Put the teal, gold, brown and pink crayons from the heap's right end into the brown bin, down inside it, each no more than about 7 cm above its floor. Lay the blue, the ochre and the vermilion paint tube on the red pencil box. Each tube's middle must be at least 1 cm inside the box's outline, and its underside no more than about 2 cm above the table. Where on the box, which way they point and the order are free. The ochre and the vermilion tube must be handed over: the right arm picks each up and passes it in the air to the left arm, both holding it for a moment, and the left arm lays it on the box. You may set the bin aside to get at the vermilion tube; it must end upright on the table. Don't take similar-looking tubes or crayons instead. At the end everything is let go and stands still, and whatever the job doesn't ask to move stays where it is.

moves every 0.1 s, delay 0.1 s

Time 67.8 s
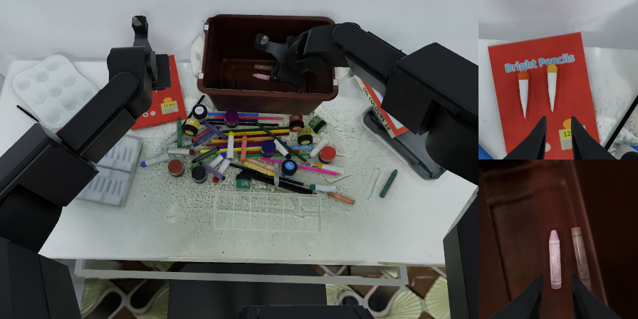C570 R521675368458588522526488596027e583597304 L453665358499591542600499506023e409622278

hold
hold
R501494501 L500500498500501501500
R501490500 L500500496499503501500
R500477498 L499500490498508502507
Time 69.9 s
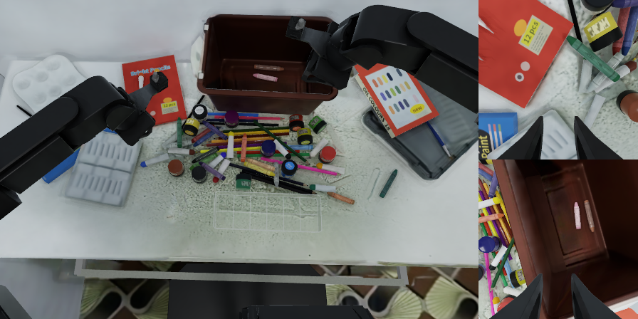C570 R535642345463590522532490594027e615584291 L450665326511598517567505426029e388604265

R513503460496500500500 L498498474495517502500
R513507460496500500500 L497503478496516503500e495486498
R513510460496499500500 L499507480496514502500e497487501
R514515460496499499500 L498510485496509501500
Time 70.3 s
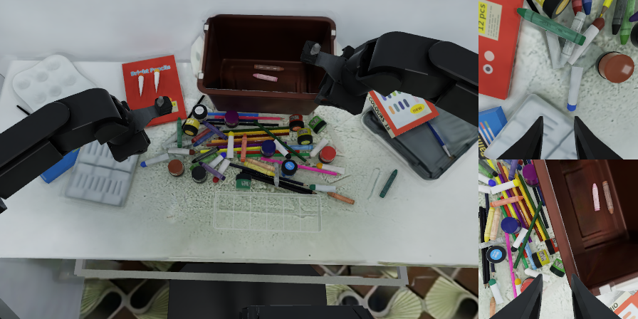C570 R540642333464591520533493594027e624585284 L449666316510599508547502412029e386600263

R514517461497500499500e520513479 L499513488497506500500
R514520461497500499500e519514478 L499513493498503500500
R513520461496500500500 L498512497
R514515465 L498510498
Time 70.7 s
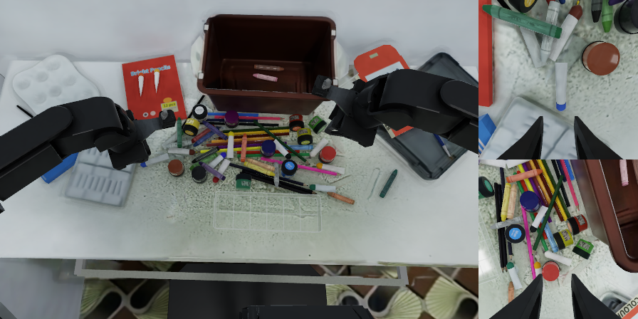C570 R546649321466592517535496594027e631589277 L450668313511599505539500408029e386599263

R514516464498500499500 L498507499
R515519461497500499500 L499505499e501496503
R514521460496499500500 L499505499e501495504
R515521461496500499500 L497502501
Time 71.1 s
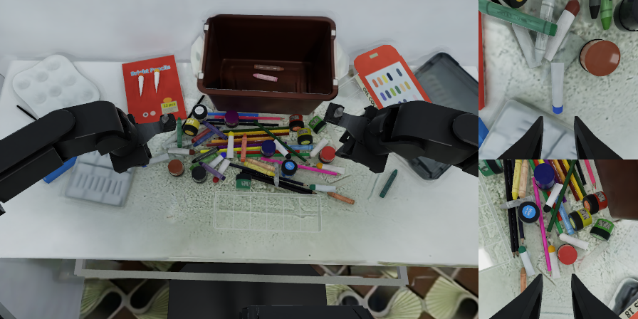C570 R551654310466593517536496593027e636590269 L450671312511599503539499408029e386599263

R514519464496501499500 L498500503
R508512471497499500500
R507513477498499499500e507507487
R506514480e505508489
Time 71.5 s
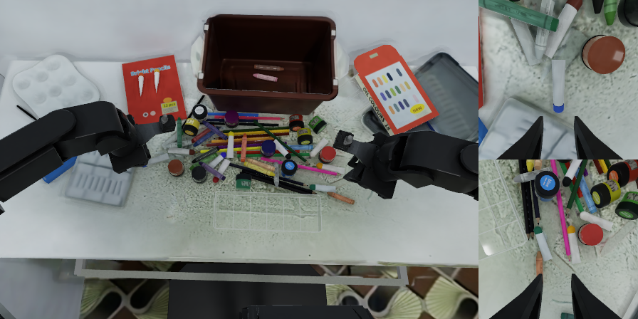C570 R556660301468593516537497593027e640592263 L449671312510599503539499408029e386598264

R505515479497500501500
R505507487
R504508488
R502509489 Le501494503
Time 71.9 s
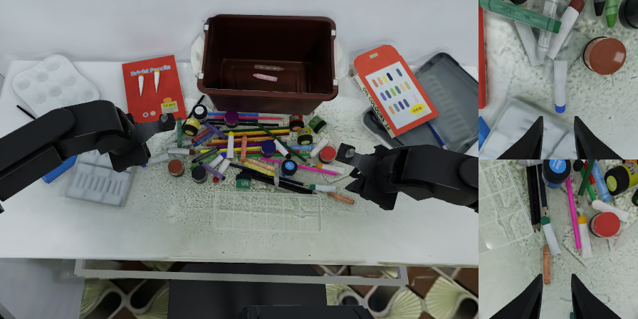C570 R558663297468593515537498593027e641594261 L449671312510599504539499408029e386598264

R503510488 Le501494503
R504511488497500499500
R504510489
R503510491
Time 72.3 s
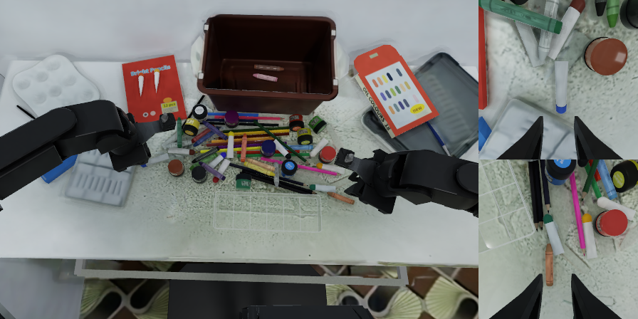C570 R558666296468593515537498593027e641595260 L449671313510599504539500408029e386597265

R503511492
R502509493
R502507493
R501504494
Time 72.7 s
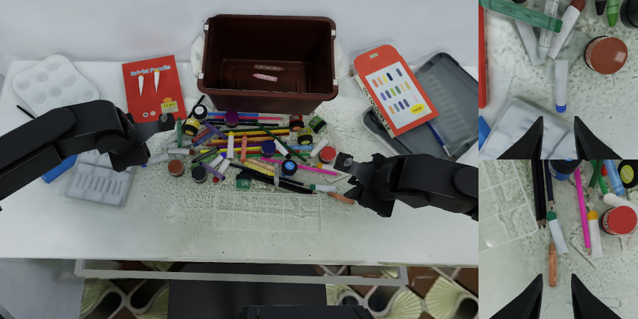C570 R558667295467593514537499593027e641595260 L449671313510599504539500408029e386597265

R501504494
R501504494
R501504494
R501503495
R501502497
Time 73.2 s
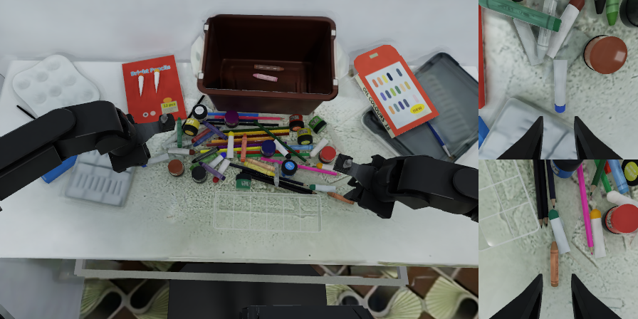C570 R558668294468594513536500593027e641595260 L449671312510599504539499408029e386597265

R501501498
hold
hold
hold
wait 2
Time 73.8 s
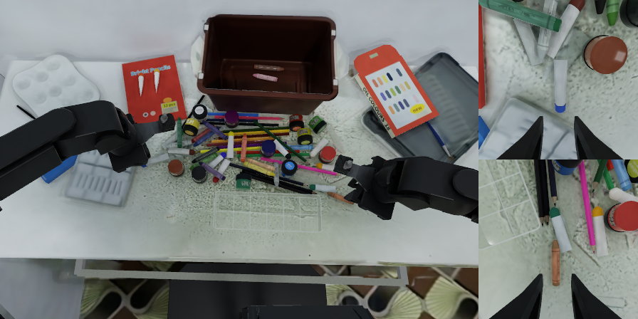C570 R558669294468594513537500593027e641596260 L449671312510599504539499408029e386597265

hold
R500504500 L501503500
R500508499 L502507499501499501500
R499513498 L502512498
R499516499500499500500 L503515497
R499512501 L503513496
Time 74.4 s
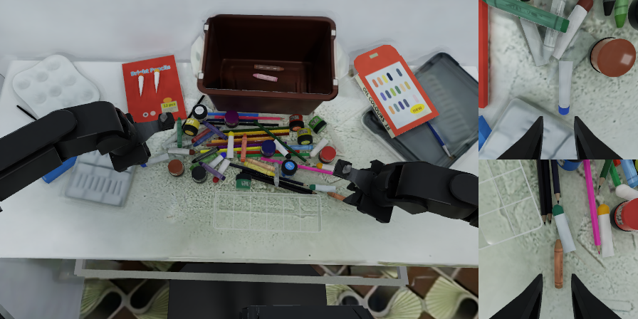C570 R559672293467594514536499593027e641596260 L449672313510599506541501409029e386597265

R499509502 L503512498
R496508503 L503512501
R496511502 L503514499
R495511501 L505514499
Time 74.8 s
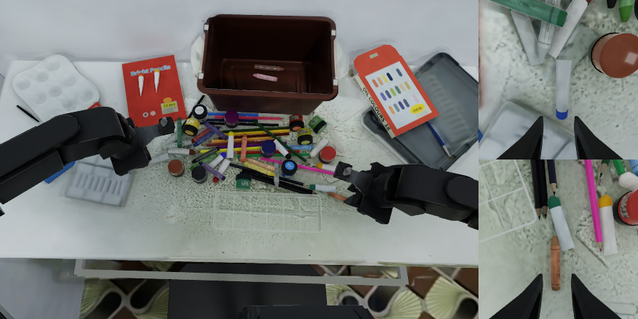C570 R560676293468594514537499593027e641598260 L448676312510599505542501409029e387598265

R494507501 L505511500
R495507502 L505511500
R494508502 L504511500
R495508502 L504511499
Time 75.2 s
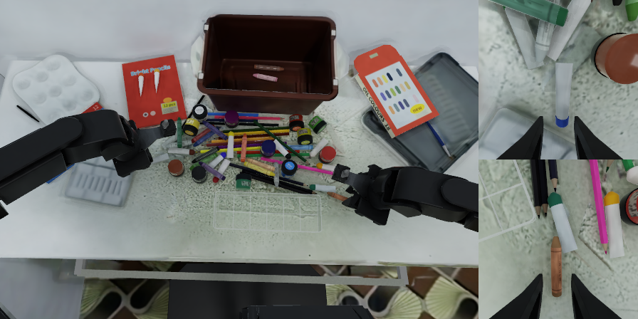C570 R560678293468594514537499593027e641599260 L448678312510599505542501409029e387599265

R494506502 L504510499
R495506502 L505509500
R494504502500499500495 L504508499499502501495
R494503501499499500495 L505507499499502501495
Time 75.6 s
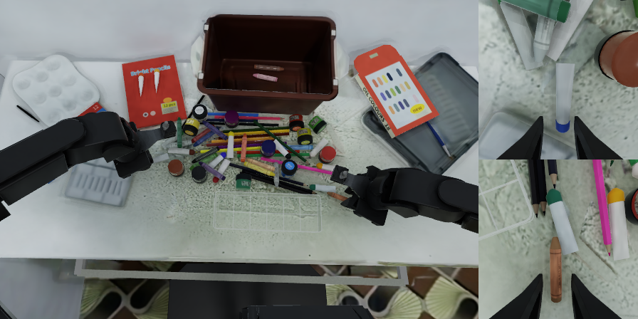C570 R560680293468594514537499593026e640600260 L448680312510599505542500409028e387600265

R494501502500499501490 L505505500500501500490
R495501502500499501490 L505505500500501500490
R496501502500499500490 L504505500500501501490
R496501502500499500493 L504505500500501501492
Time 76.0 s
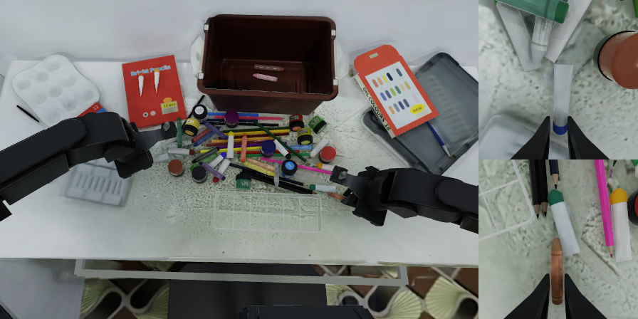C570 R559680293468594513537499593012e640600261 L448680312509599505541501409015e388600266

R495500502500499500495 L504504499500501500493
R497500502500500500495 L504503499500501500494
R497500502500500501495 L504503499499501500495
R497500501500500501505 L504503499499501499505
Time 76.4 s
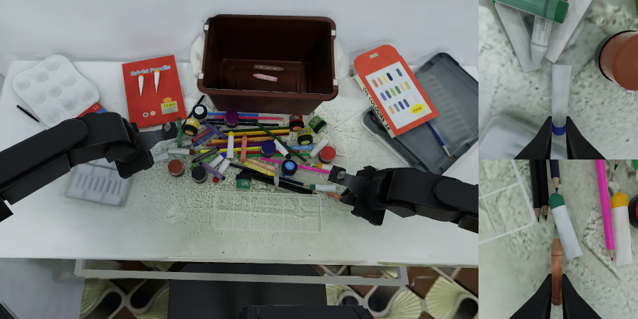C570 R559680293468594513536499593009e640601261 L448680312509600505541501409013e388601266

R499501501 L504504499
R498500501 L504503499
L504503499
R498500501 L504503499
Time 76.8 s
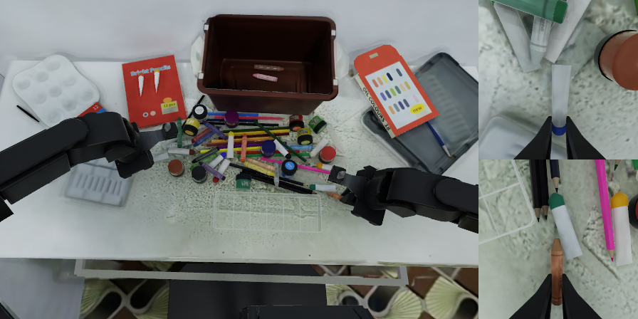C570 R559680293468594513536499593009e640600261 L448680312509600505540501408013e388600266

R498500501 L504503499
R498500501 L504503499
R498500501 L504503499
R498500501 L504503499
R498500501 L504503499
R498500501 L504503499
L504503499
L504503499
L504503499
R498495501 L504496499
R498490502 L504489499
R495477507 L503477505
R493467511 L502466510
R489460521504498502500 L501467520503500499500
R485458524505498503500 L501477524503500499500
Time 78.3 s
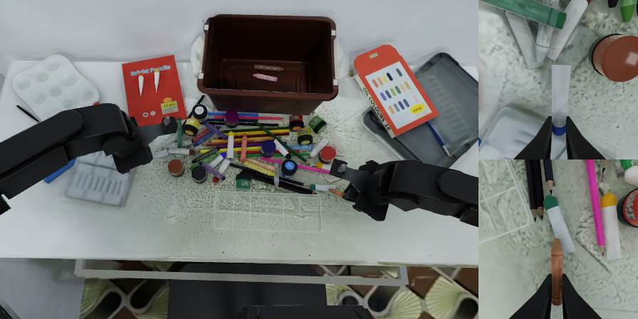C570 R559675295470595511538501593009e639598262 L449674314509600503540499408013e388598267

R484462522504498503500 L498487521
R484465524504498503500 L498489527
R486467526504499502500 L498489529
R485466529504499502500 L497490530
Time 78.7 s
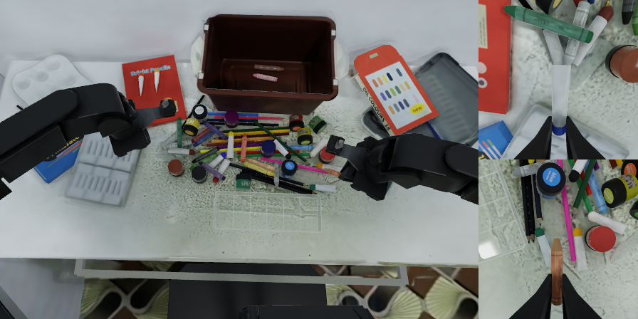C570 R554663302468594512535500594009e638595266 L448670321509600503539499408013e390596270

R492476523503500502500e496498507 L498492521
R492477524503500502500e495499507 L498492521
R492474526502501502500 L498491523
R487471529503500502500 L498490530
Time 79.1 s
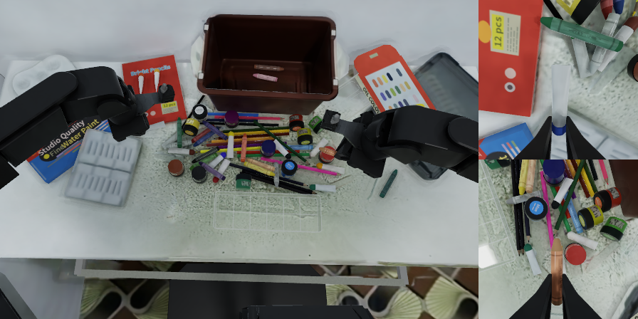C570 R550655310467593513534499594009e635593271 L447669328509600503539499408013e393596273

R491475523504500502500 L499491521
R492479524503501501500 L497496520
R491480527502500501500 L496499522
R488478529504500502500 L497498524
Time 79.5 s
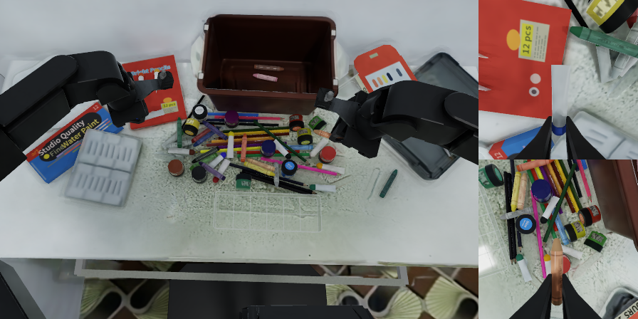C570 R545649319466593514532497595009e630592276 L446670336509600503539499408013e397596278

R488481532504501502500 L497503520
R489488533503500502500 L495509516
R485490538503500503500e481505518 L495511511
R485491539504501502500e480505518 L498510506
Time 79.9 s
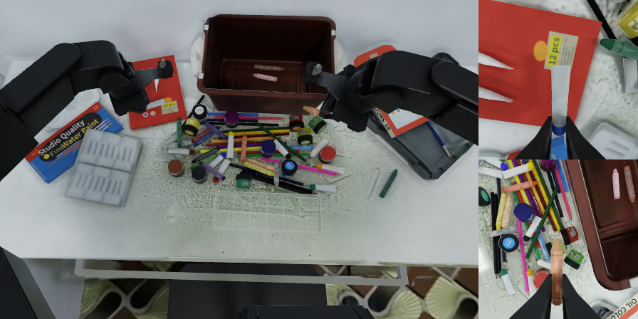C570 R541645329465592516531495595009e625591282 L446671342510599504540500408013e400597281

R486494539504502502500 L498511500
R488497538503501502500 L499512499
R488497538503501502500 L499508500
R489494540503501501500 L500505500
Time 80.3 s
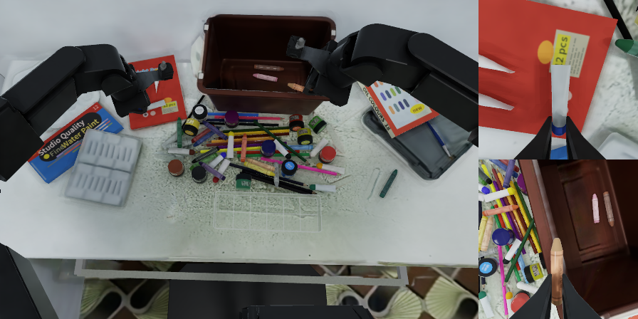C570 R534646342463591518530493595009e616593290 L445675343510599504541500409013e401598282

R489493540504501501500
R489494541504501501500
R490496538503501501500 L500500500500500501514
R490497538503502501500e473501514 L500500500500500501514
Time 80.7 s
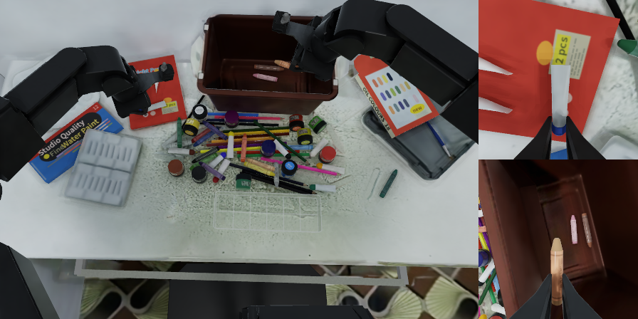C570 R527646355460590520528491595009e605592296 L445676343510599504541500409014e401599282

R493503532e475504511 L501499500500501500509
R492508529502502502500 L500498500
R497518522 L499488499
R499526516 L499477497
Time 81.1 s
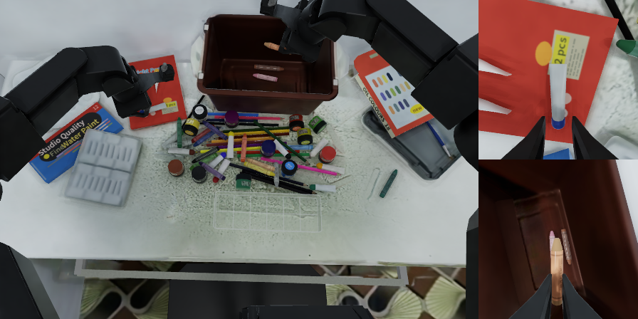C570 R523648367460588524528487595009e595593301 L445676343509600504540500408025e401598282

R502532508 L498467491
R503535504 L494460487
R503526502 L491466487
R502522502 L495471485
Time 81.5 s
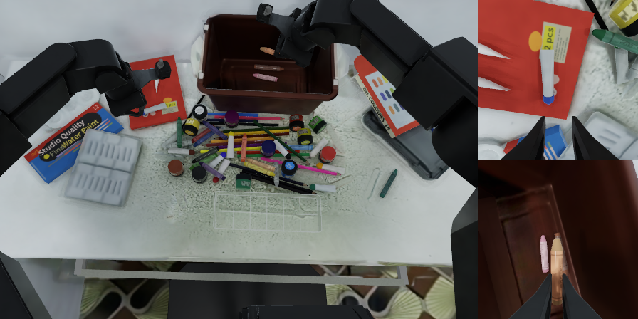C570 R522659371460588524529487595009e589597303 L444667339508600503540499408025e397595279

R502520502 L498473484
R502521500 L496474484
R502518499 L496478489e488481488
R502514500 L498483492e492482492
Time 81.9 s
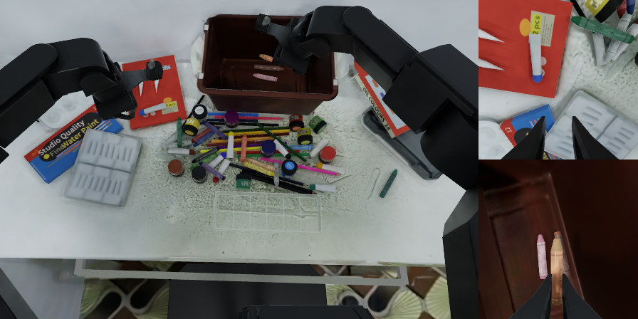C570 R522667371460588525530487595009e586600303 L443659333509600503541500409025e392590274

R502512500 L496487493
R501512499 L497491493
R501511499 L496493493
R502510499 L497492494
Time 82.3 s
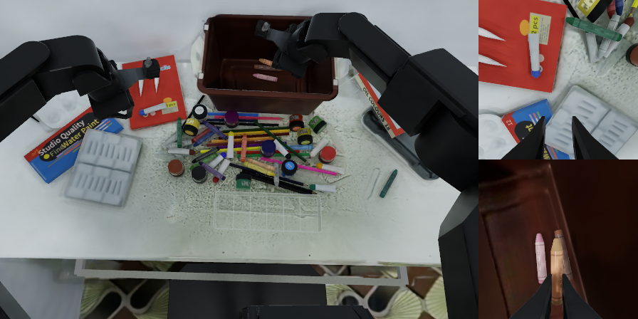C570 R522671371460588525530487595009e585602303 L443656332509600504539500408025e391586273

R502506500e500507498 L497492495e496488495
R502507499 L497493496e497487497
R498506499500501503500 L496494498
R499503500 L497496497
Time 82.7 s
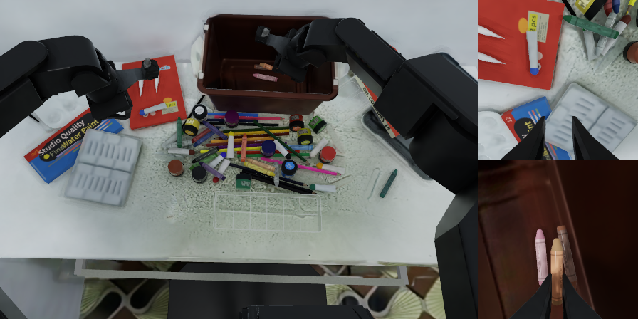C570 R522674371461589524529487595009e584604303 L442655331508600504539501408025e391584273

R500500501500500501519 L497496497
R500499502500500501519 L498496497
R500498502500501501513 L498496499
R500497502 L500497499
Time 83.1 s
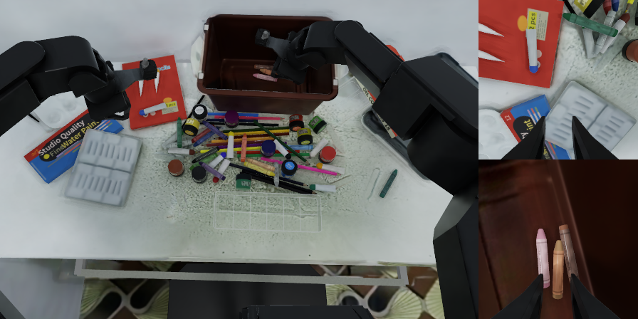C570 R522675371460589524529487595026e583604303 L442655331509600504540500408025e390584272

R499497501
R500497501
hold
hold
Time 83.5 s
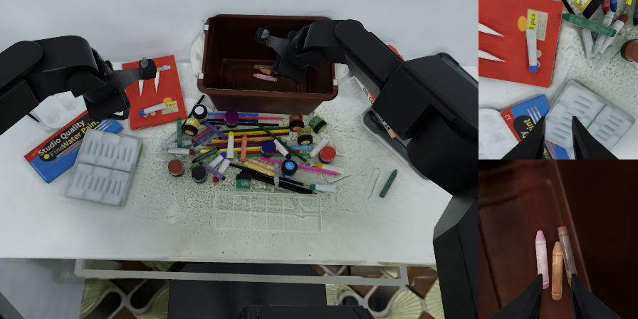C570 R522674371460588524529488595027e583604303 L442654330509600504540500408025e390584272

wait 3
R500495500
R500490500
R500475500
R501463499
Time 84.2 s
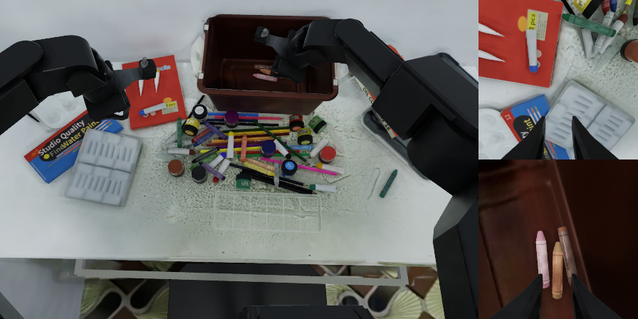C570 R522673370460589523530489595027e584604303 L442654330509600504540500408025e390584272

R505449500
R506438500503499501500
R508442494503496501500
R511452488502493501500
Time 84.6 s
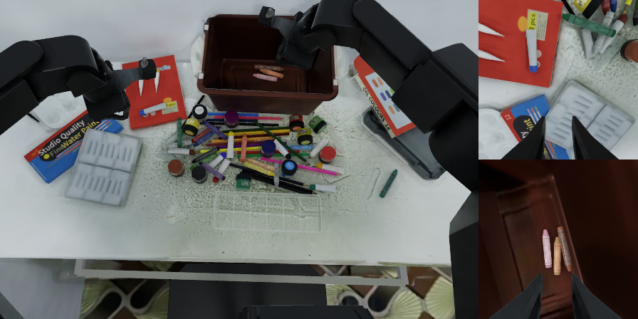C570 R524654369460589523529489595027e593598301 L442654330509600504540500408025e390584272

R517468482501490499500e526491491
R522478480501488498500e526494490
R523487477500487499500
R525494474500485498500
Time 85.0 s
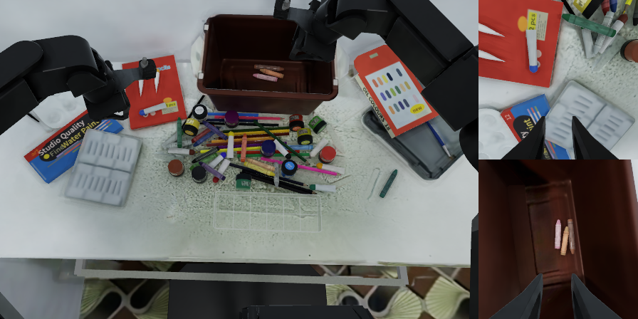C570 R531645360458590515512489599027e601594298 L442654330509600504540500408025e390584272

R527496475500485498500
R527495476500485497500
R527496476500485497500
R527497474500484497500
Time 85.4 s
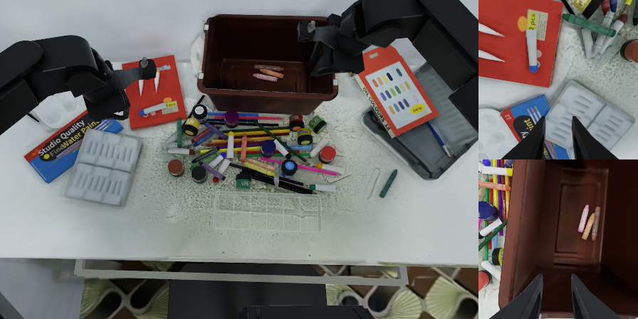C570 R540644349458591504489490599027e609593294 L442654330509600504540500408025e390584272

R528497474500484497500
R528498475500485496500
R527497476500486496500
R526497476500485497500
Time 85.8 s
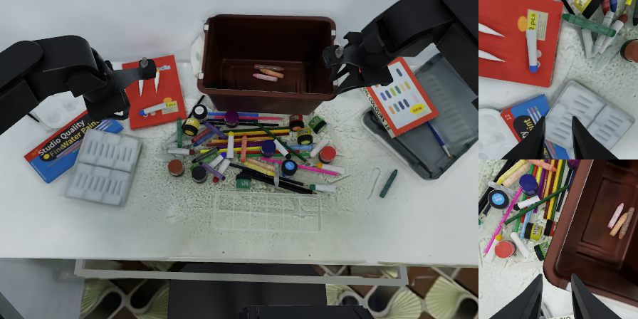C570 R549644340460592494469493595027e615591291 L442654330509600504540500408025e390584272

R526500476501486498500
R525504477500488498500
R524511474499489499500
R526513471499488496500
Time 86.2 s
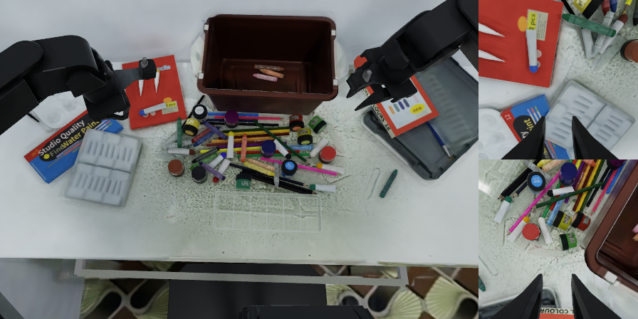C570 R558646331464592487451493587027e620590287 L442654330509600504540500408025e390584272

R523507473501488497500
R521511472500488497500
R521515470499488498500
R521516469498488498500
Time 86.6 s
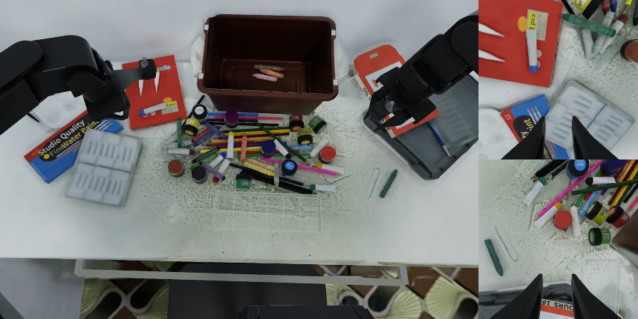C570 R568650323469594483439494579027e626586282 L442654330509600504540500408025e390584272

R521519466498489498500e513478487
R525519468498489496500e510473488
R529511471498489496500
R525513475500490497500
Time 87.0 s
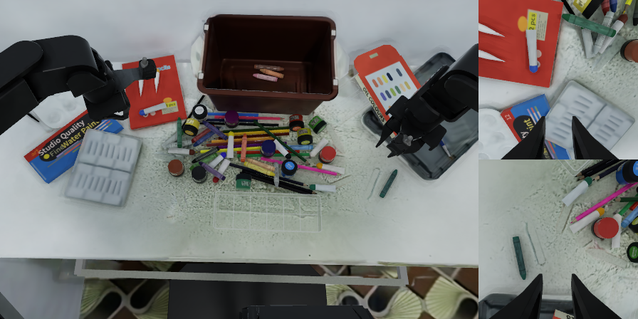C570 R576658312473593477427496568027e631581277 L442654330509600504540500408025e390584272

R516511478498494497500
R513511484499495498500
R511511488500495499500
R513511484498496498500e503493496
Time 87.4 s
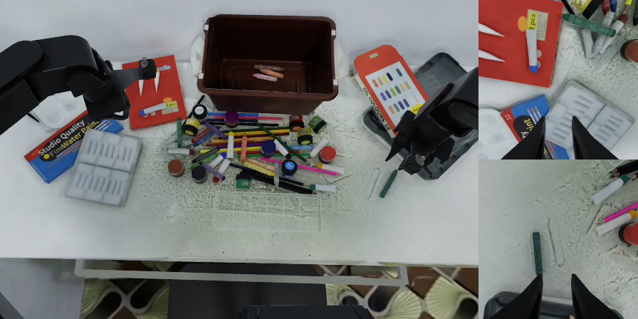C570 R581662306477594474421497561027e633578274 L442654330509600504540500408025e390584272

R511508489499498498500e502493497
R508506493500498498500
R505506495
R507508493
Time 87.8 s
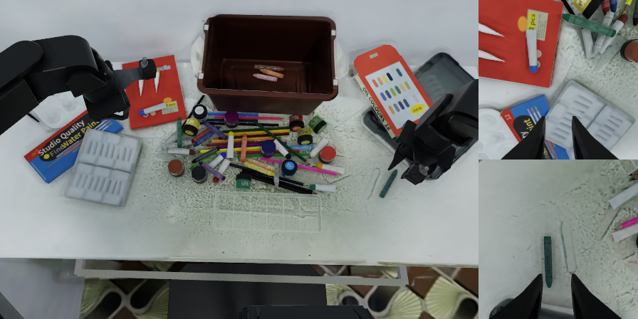C570 R583665303478594473419498559027e633577274 L442654330509600504540500408025e390584272

R507509493499499499500
R507508493
R506509493
R506511494
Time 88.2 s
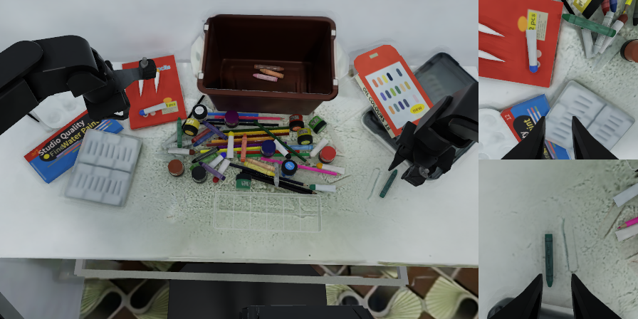C570 R584667304479594474418498557027e633578274 L442654330509600504540500408025e390584272

R506509495
R506506495
R505504496
R505504496
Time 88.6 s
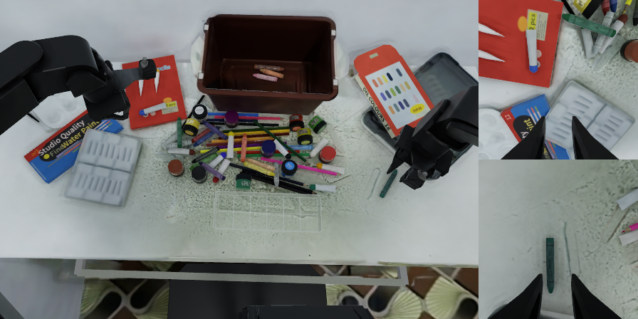C570 R583668303479594473418498557027e633579274 L442654330509600504540500408025e390584272

R505504496
R504503497
R503501498
R502501499
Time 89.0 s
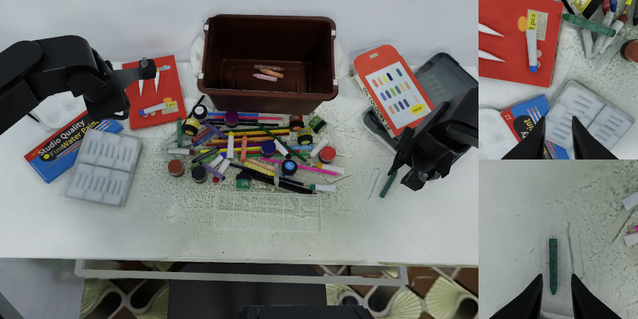C570 R584669302479594472418499557027e634579274 L442654330509600504540500408025e390584272

hold
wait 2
R501504500
R501507499500499500500
R502512498
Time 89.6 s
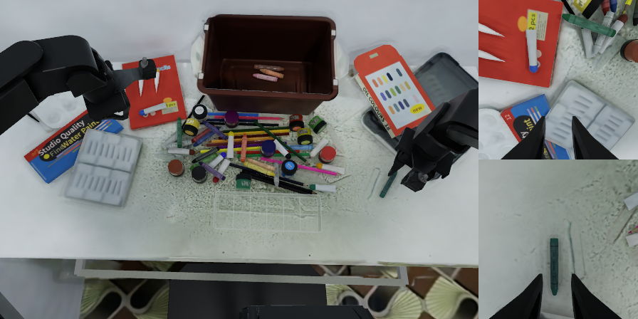C570 R585670301480594472417499556027e634579274 L442654330509600504540500408025e390584272

R503515499500499500500
R503511501
R501508501
R499507504
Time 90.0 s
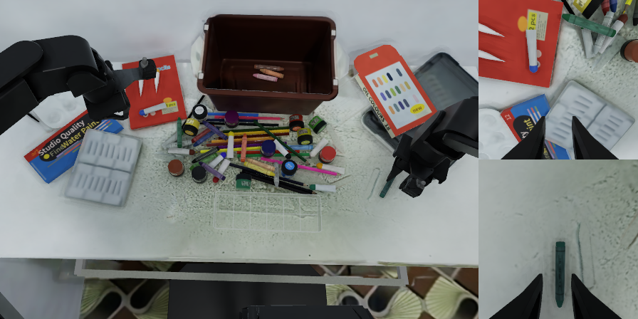C570 R586675300480594472417499555027e634581274 L442654330509600504540500408025e390584272

R499509503
R500509503
R499506503
R498506503
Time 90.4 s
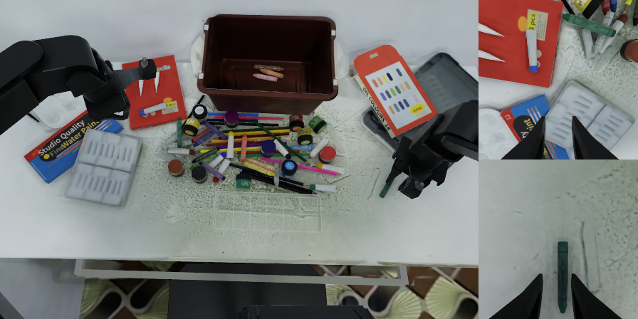C570 R586677300479594472417499556027e633583274 L442654330509600504540500408025e390584272

R497507504
R496507503
R495506503
R495505504
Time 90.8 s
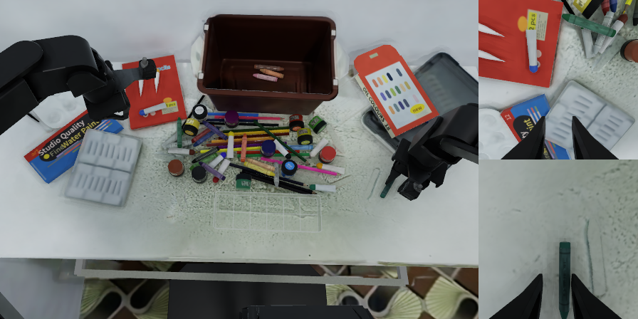C570 R587680300479594472418499557027e633584274 L442654330509600504540500408025e390584272

R496504504500499500495
R496502504500499499495
R496501504500499500490
R494501504500499500490
